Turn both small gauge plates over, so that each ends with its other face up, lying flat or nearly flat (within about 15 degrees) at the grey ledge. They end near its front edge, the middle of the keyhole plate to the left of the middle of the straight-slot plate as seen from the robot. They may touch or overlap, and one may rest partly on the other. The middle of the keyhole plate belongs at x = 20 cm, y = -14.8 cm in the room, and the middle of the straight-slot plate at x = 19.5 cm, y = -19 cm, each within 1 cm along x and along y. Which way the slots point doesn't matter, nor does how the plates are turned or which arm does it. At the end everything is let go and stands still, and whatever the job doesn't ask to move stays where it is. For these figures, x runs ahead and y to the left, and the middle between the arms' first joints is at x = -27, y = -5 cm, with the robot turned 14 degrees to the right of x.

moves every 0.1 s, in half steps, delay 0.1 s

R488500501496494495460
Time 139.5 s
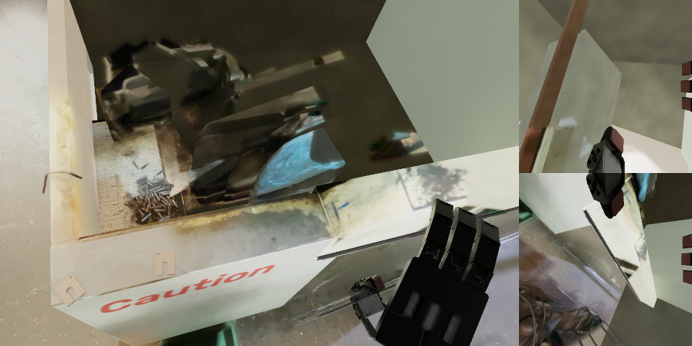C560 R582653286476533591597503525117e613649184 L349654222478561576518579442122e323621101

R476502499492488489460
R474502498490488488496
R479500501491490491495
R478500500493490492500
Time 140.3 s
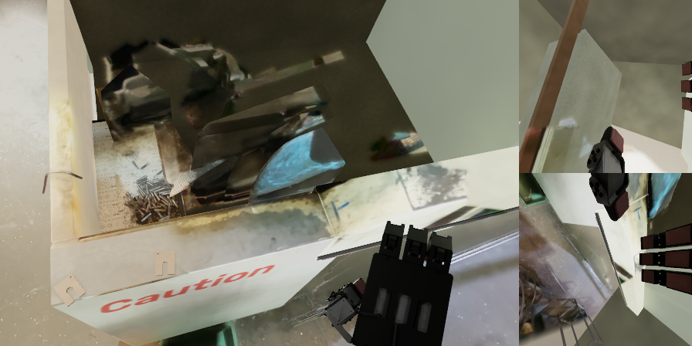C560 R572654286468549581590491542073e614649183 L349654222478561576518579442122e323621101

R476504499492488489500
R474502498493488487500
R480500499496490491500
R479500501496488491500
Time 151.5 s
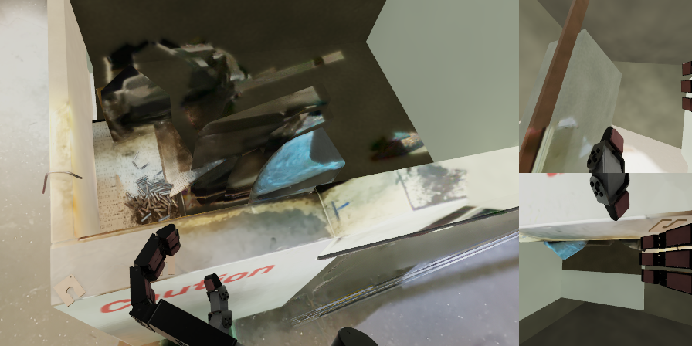C560 R495672291468578553451438561073e617647222 L349654222478561576518579442122e323621101

R500504500
R500504500
R500504500
R500504500
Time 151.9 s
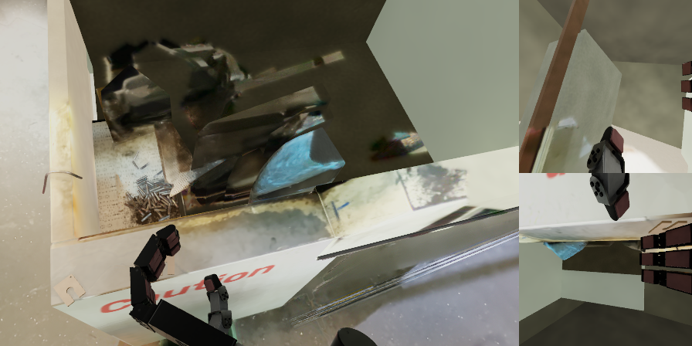C560 R495673291468578553451438561073e617647221 L349654222478561576518579442122e323621101

R500504500
R500504500
R500504500
R500500500
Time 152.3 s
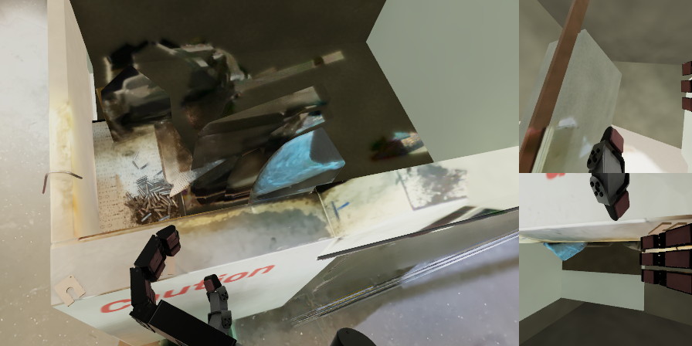C560 R495673291468578554451438561073e616647221 L349654222478561576518579442122e323621101

hold
hold
hold
R500502500
R500504500
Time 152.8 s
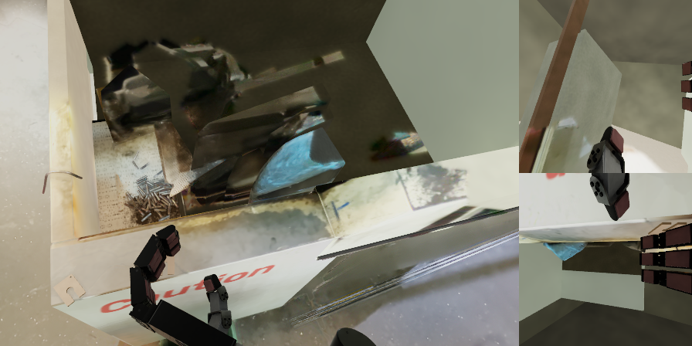C560 R495673291468578554451438561073e616648220 L349654222478561576518579442122e323621101

R490502493
R480502486
R485502490
R485502490
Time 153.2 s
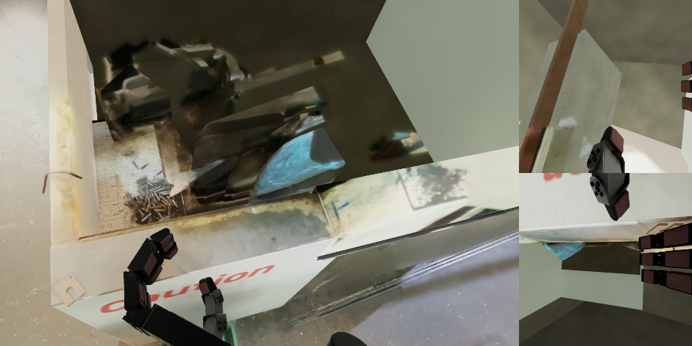C560 R492673289468578554451438561073e614648219 L349654222478561576518579442122e323621101

R482500486
R482502486
R487502491
R489500490
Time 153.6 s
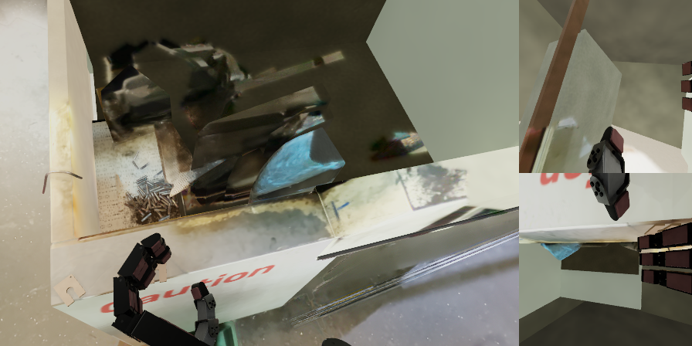C560 R488673287468578554451438561073e610649217 L349654222478561576518579442122e323621101

R488500489
R487502491
R488502492
R488500492
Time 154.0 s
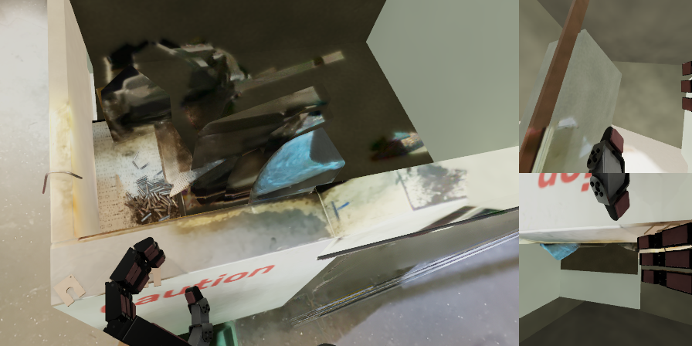C560 R486673285468578554451438561073e608650216 L349654222478561576518579442122e323621101

R490500493
R494502495
R496502495
R494500495
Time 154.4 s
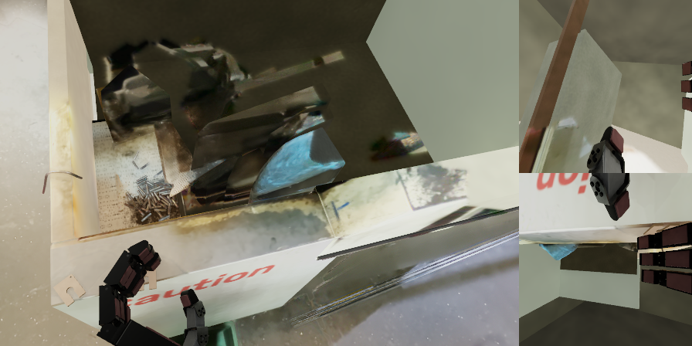C560 R484673284468578554451438561073e606650215 L349654222478561576518579442122e323621101

R493500496
R493502496
R496502495
R496500495
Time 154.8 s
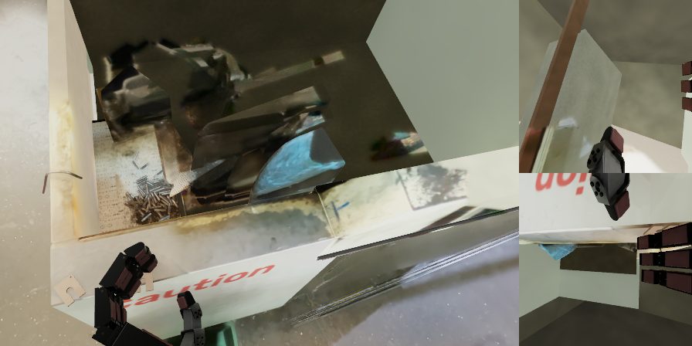C560 R483673283468578554451438561073e605650214 L349654222478561576518579442122e323621101

R495500497
R496502498
R497502496
R496500495
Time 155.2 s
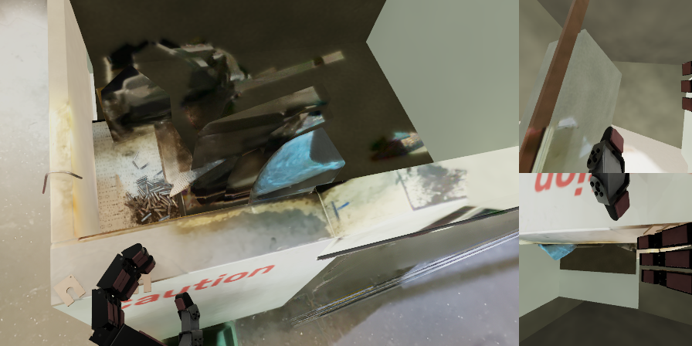C560 R482673282468578554451438561073e604650214 L349654222478561576518579442122e323621101

R495500497
R496502498
R497502496
R497500496
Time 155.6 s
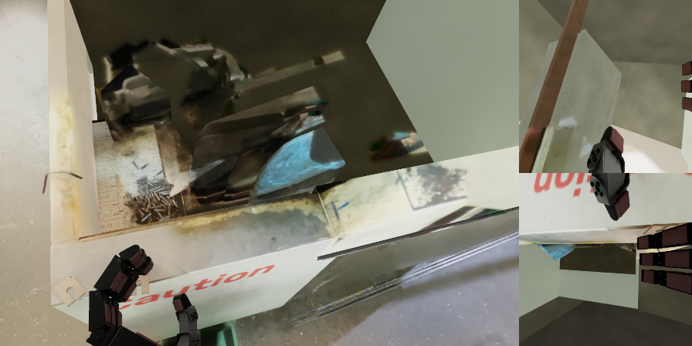C560 R481673282468578554451438561073e604651213 L349654222478561576518579442122e323621101

R496500498
R495500497
R497502496
R499502497
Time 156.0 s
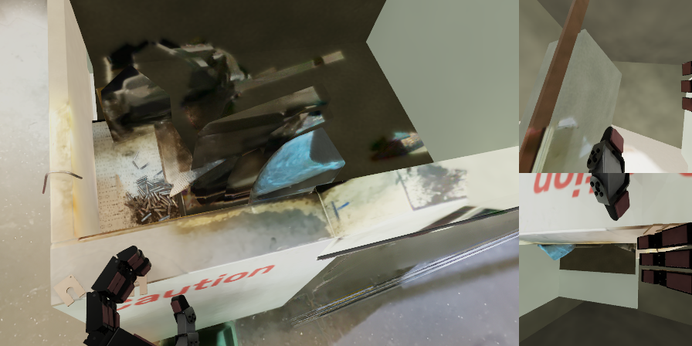C560 R480673281468578554451438561073e603651213 L349654222478561576518579442122e323621101

hold
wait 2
R500488500
R500474500
R500482500
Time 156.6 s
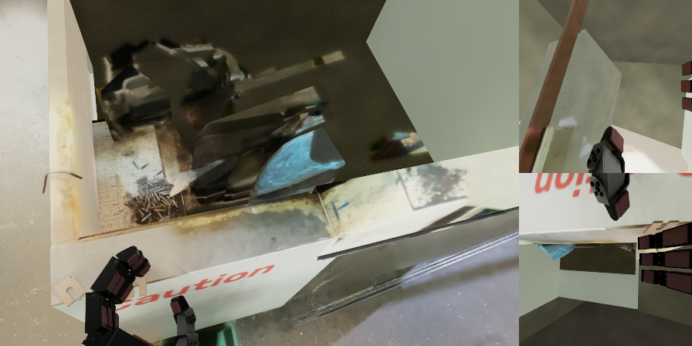C560 R480671281469579553451439562073e603650214 L349654222478561576518579442122e323621101

R500496500
hold
hold
R497500489502496501495
R494502477502494501495
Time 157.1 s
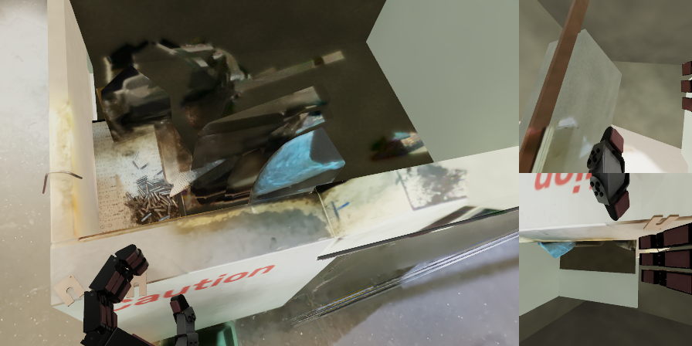C560 R480670280467578553450438560067e604650214 L349654222478561576518579442122e323621101

R496504473501494503500
R496502473501492503500
R497504480
R495502479502496501500
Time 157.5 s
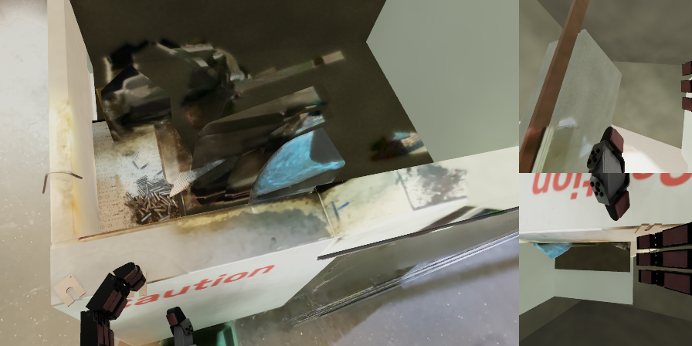C560 R479671275464577552448437558067e606651213 L349654222478561576518579442122e323621101

R495502475503492504500
R496504473503492504500
R497504476502494501500
R495502479500496500500
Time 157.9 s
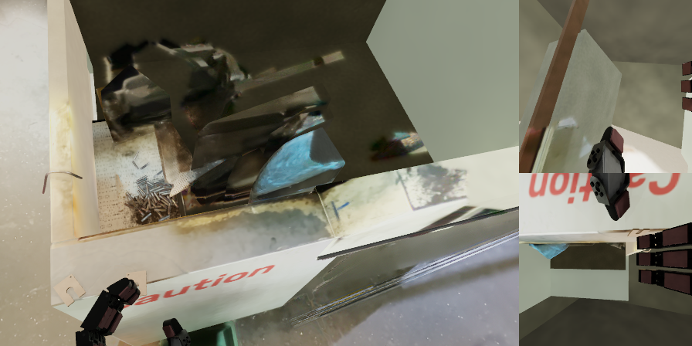C560 R478672269460576552446435554067e607651210 L349654222478561576518579442122e323621101

R498510486500498500494
R502516487500498500494
R503516490
R504514493
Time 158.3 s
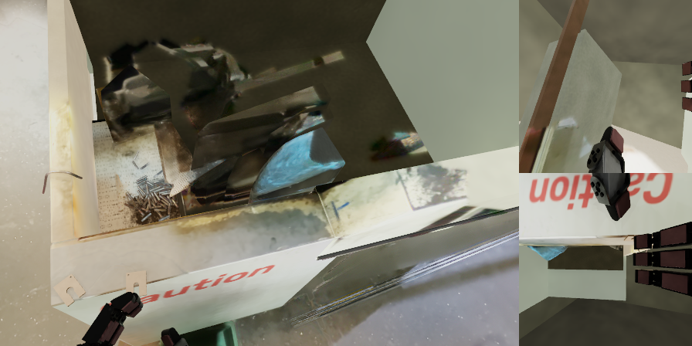C560 R478674266459575551446435553061e607651208 L349654222478561576518579442122e323621101

R502514496
R500514500
R500512500
R500512500
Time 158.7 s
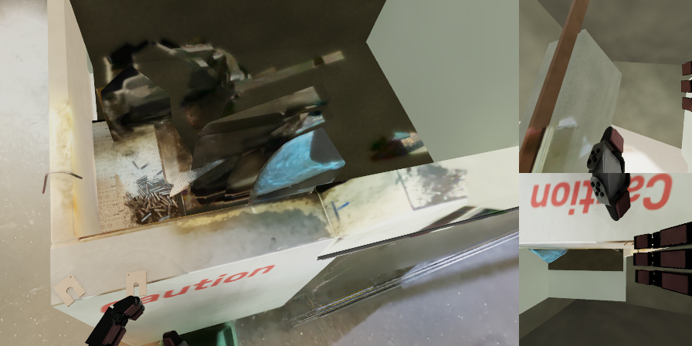C560 R478677266459576551446435553061e607651205 L349654222478561576518579442122e323621101

R500510500
R500508500
R500508500
R500508500
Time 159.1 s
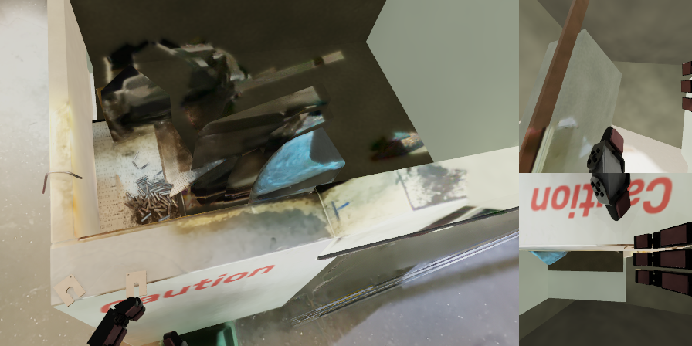C560 R478679266459576551446435553061e606651204 L349654222478561576518579442122e323621101

R500506500
R500506500
R500506500
R500504500
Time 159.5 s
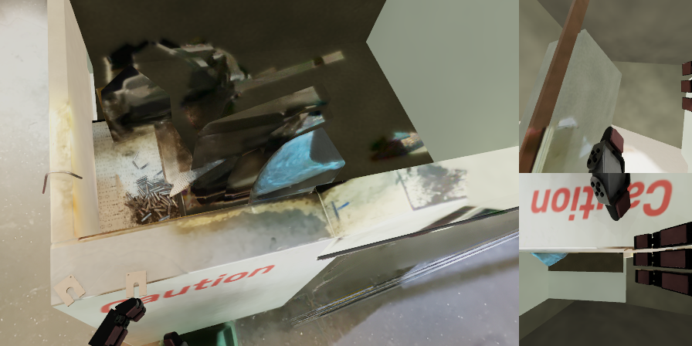C560 R478681266459576551446435553061e606652203 L349654222478561576518579442122e323621101

R499504502
R499504502
R499504502
R499504502
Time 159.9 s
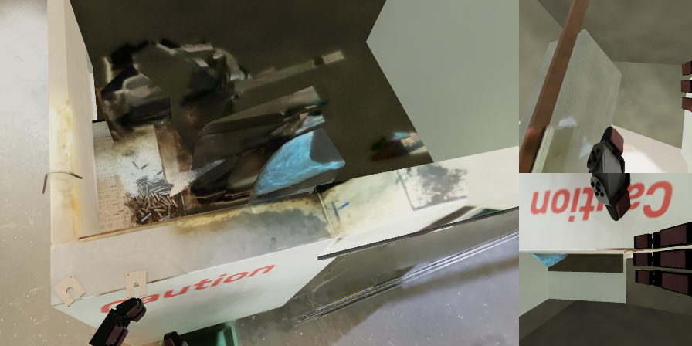C560 R478682266459576551446435553061e605652202 L349654222478561576518579442122e323621101

R499504502
R499504502
R499502502
R499502502
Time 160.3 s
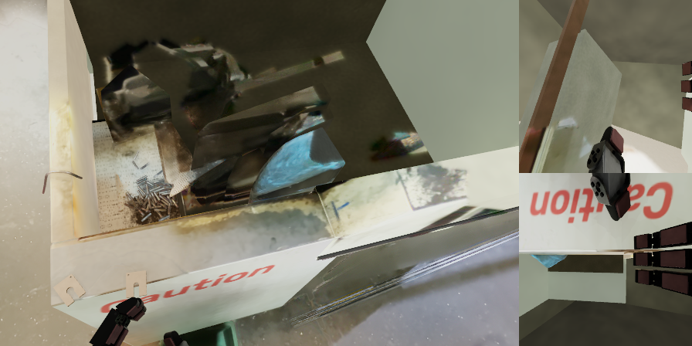C560 R478683266459576551446435553061e605652202 L349654222478561576518579442122e323621101

R498502504e496500491
R498500504e495500493
hold
hold
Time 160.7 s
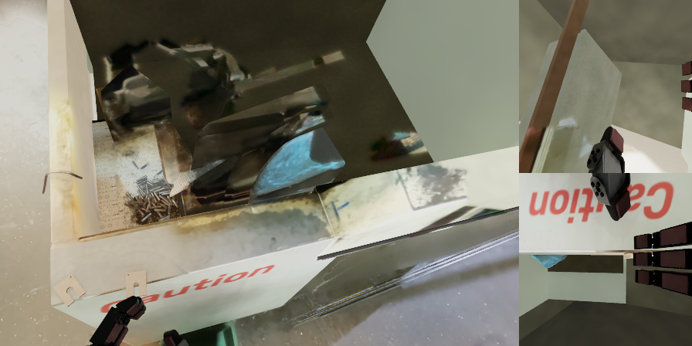C560 R478683267459576551446435553061e604652201 L349654222478561576518579442122e323621101

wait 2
R500500504
R499500506
R498500504
R498500504
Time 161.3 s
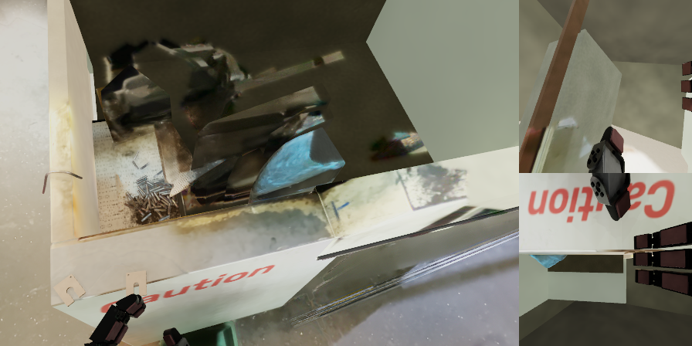C560 R478683268459575551446435553061e604652202 L349654222478561576518579442122e323621101

R500500504
R500500504
R498500504
R498500504
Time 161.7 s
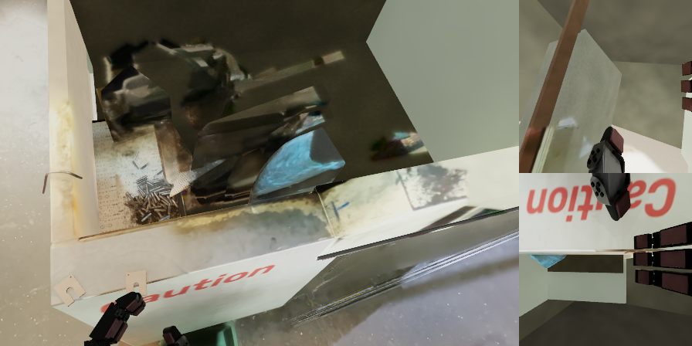C560 R477683269459575551446435553061e604652203 L349654222478561576518579442122e323621101

R498500504
R500500504
R500500504
R498500504
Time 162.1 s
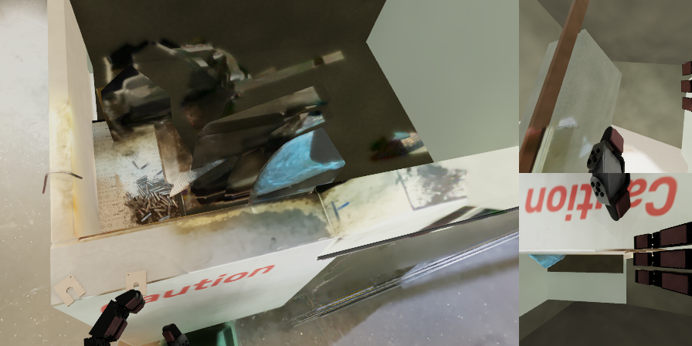C560 R477682270459575551446435553061e604652204 L349654222478561576518579442122e323621101

R498502504
hold
hold
hold
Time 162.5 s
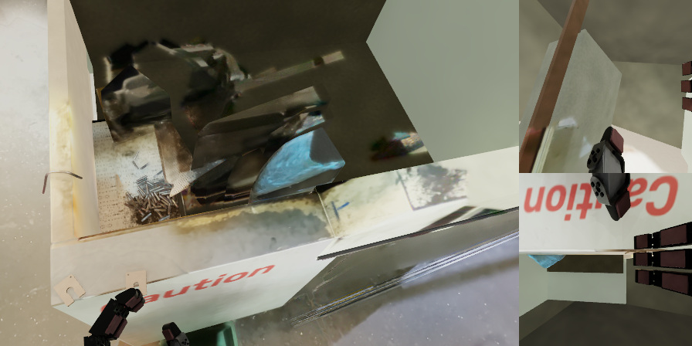C560 R477683270459576551446435553061e603652204 L349654222478561576518579442122e323621101

hold
R499500502
R500498504
R500498504
R498500504
R497500505
R497500505
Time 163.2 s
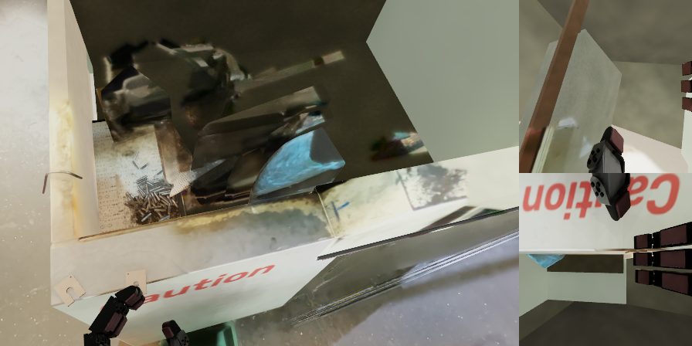C560 R477682271459576551446435553061e603652205 L349654222478561576518579442122e323621101

R500500504
R500500504
R499500502
Re496500491
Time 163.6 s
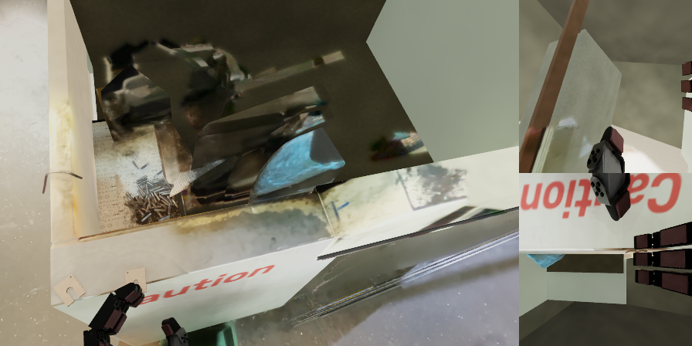C560 R476682272459576551446435553061e603652206 L349654222478561576518579442122e323621101

hold
hold
hold
hold
